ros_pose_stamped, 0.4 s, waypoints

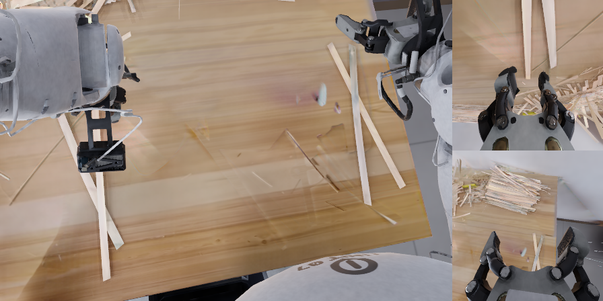R 459 -240 204, 82 13 -56, 16 -99 -1, 120. L 402 196 34, 0 0 -100, 8 100 0, 41. Camera 181 160 857, 14 -20 -97, -17 -97 18
right_pose: {position: {x: 0.4587, y: -0.2401, z: 0.2038}, orientation: {x: -0.880, y: -0.067, z: -0.468, w: 0.039}}
right_gripper: {position: 0.1202}
left_pose: {position: {x: 0.4025, y: 0.1957, z: 0.0340}, orientation: {x: -0.039, y: -0.999, z: 0.001, w: 0.000}}
left_gripper: {position: 0.0415}

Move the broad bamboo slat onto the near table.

left_pose: {position: {x: 0.4024, y: 0.1959, z: 0.0105}, orientation: {x: -0.039, y: -0.999, z: 0.001, w: 0.001}}
left_gripper: {position: 0.0406}
